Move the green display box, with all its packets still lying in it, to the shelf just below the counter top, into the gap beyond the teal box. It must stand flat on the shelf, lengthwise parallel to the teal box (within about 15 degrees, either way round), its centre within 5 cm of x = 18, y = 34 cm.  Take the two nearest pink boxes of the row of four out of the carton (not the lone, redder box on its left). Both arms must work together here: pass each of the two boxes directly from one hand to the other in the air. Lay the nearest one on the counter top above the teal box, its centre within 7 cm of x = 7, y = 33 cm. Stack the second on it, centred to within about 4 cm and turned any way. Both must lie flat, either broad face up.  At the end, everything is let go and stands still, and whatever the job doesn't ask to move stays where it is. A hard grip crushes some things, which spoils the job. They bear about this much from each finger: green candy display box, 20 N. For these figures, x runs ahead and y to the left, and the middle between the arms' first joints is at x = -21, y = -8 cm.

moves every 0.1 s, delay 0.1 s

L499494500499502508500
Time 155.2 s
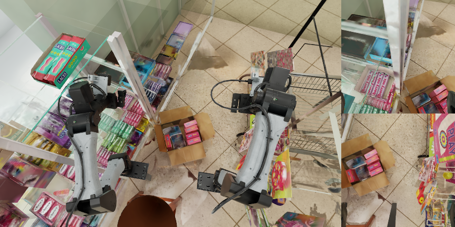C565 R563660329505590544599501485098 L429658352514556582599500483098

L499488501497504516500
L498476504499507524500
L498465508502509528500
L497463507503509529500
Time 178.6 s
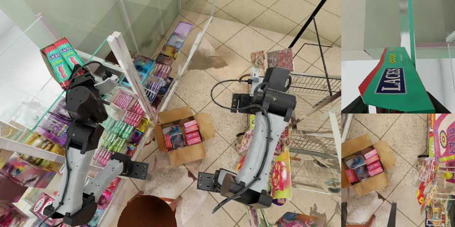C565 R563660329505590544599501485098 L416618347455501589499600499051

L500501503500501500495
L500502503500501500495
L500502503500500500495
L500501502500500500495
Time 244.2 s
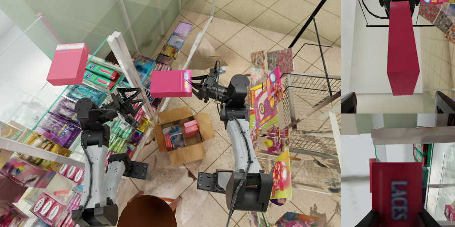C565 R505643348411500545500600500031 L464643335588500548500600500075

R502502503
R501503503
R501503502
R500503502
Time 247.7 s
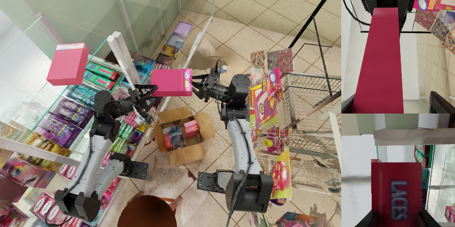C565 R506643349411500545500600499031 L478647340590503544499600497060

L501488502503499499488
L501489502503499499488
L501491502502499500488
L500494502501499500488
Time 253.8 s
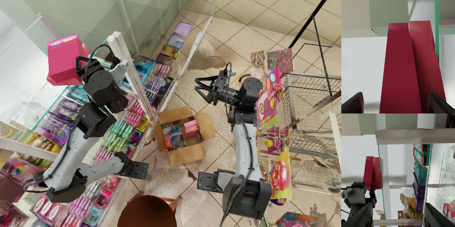C565 R513643345411501546500600499049 L425608344435501576499600499062

L518504507499511501500
L517504507499510501500
L516504507499510501500
L513504507499508501500
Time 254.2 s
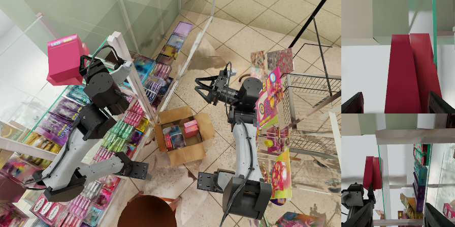C565 R513643345411501546500600499049 L428607345441500581500600499062

L513504506499507501500
L514504506498508501500
L514504506498508501500
L513502505500508500500
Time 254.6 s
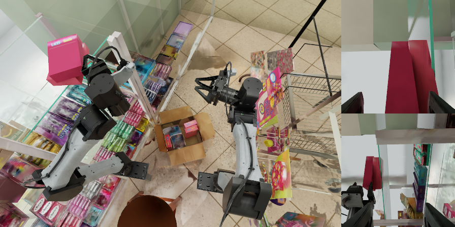C565 R513643345411501546500600499049 L431608345444501583498600497062

L510500504501506499500
L509501505500505500500
L507502504499504501500
L507502504499504501500
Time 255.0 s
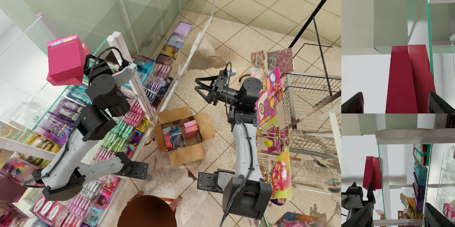C565 R513643345411501546500600499049 L432608346446501584499600498062

L507502504500504501500
L506502504500504501500
L505503504499503501500
L505505503498502502500
L503505503
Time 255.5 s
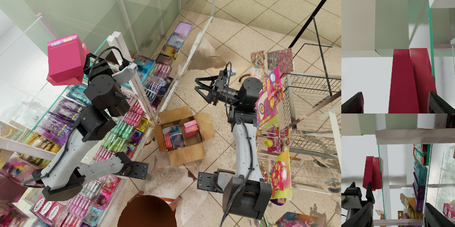C565 R513643345411501546500600499049 L433607346449500586499600499062

L502503501
L501503501
L500502501
hold
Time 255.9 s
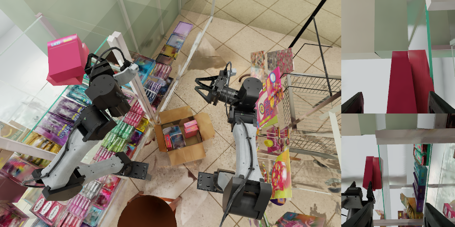C565 R513643345411501546500600499049 L433608346449501586498600498062

hold
hold
hold
hold
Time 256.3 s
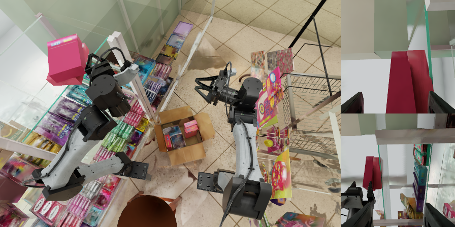C565 R513643345411501546500600499049 L433608346449501586498600498062

hold
hold
hold
hold
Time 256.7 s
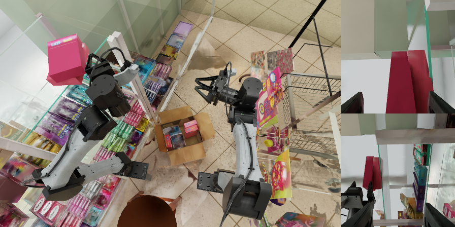C565 R513643345411501546500600499049 L433608346449501586498600498062

hold
hold
hold
hold
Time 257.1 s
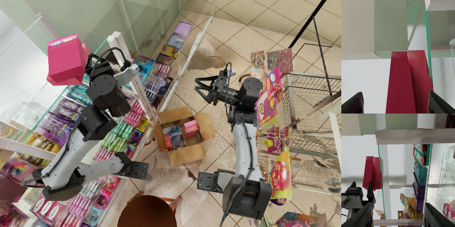C565 R513643345411501546500600499049 L433608346449501586498600498062

done
